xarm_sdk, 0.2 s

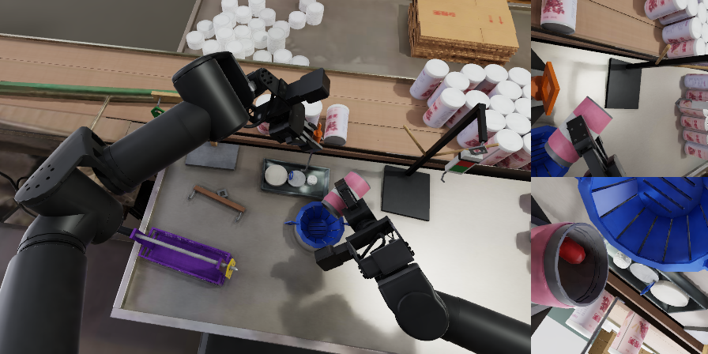R 458 -121 116, 84 24 -49, 26 61 75, 63. L 524 -22 218, 0 -69 -72, -100 0 0, 18. Camera 156 37 785, 42 6 -90, 14 -99 0
right.set_servo_cartesian([457.9, -121.4, 115.6, 123.3, 26.6, 122.6])
right.set_gripper_position(502)
left.set_servo_cartesian([523.6, -22.3, 218.5, -179.9, -43.6, -90.2])
left.set_gripper_position(144)

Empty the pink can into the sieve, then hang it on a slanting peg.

right.set_servo_cartesian([451.1, -118.0, 113.4, 121.8, 32.4, 121.8])
right.set_gripper_position(175)
left.set_servo_cartesian([523.6, -22.2, 218.3, -179.8, -43.7, -90.4])
left.set_gripper_position(0)
